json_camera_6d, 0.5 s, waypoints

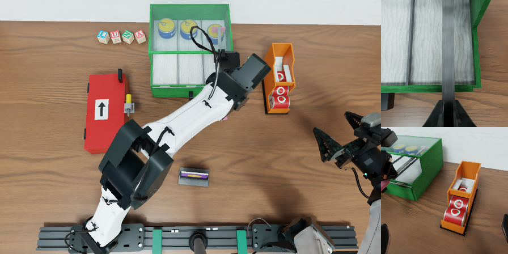R 343 -7 591, -42 -74 53, 90 -41 15, 94. L 95 -130 739, -3 -33 94, 100 -1 3, 10. Camera 785, 3 -32 -95
{"right": {"position": [0.343, -0.007, 0.591], "rotation": [-0.103, -0.541, -0.834, 0.900, -0.407, 0.154], "gripper": 0.094}, "left": {"position": [0.095, -0.130, 0.739], "rotation": [0.002, -0.944, -0.329, 1.000, -0.007, 0.026], "gripper": 0.010}}

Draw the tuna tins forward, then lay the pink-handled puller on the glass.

{"right": {"position": [0.343, -0.007, 0.592], "rotation": [-0.103, -0.540, -0.836, 0.899, -0.410, 0.154], "gripper": 0.093}, "left": {"position": [0.091, -0.043, 0.698], "rotation": [-0.022, -0.942, -0.334, 0.999, -0.029, 0.015], "gripper": 0.000}}
